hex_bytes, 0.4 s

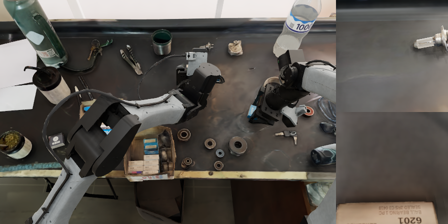R 263 690 384, -32 94 12, -37 0 -93, 64. L 67 626 524, 3 33 94, 100 -1 -3, 67. Camera 708, -3 87 49, 100 3 0

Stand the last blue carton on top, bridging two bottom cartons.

7FD8007FC8008008005818308047EE8097EA81A520
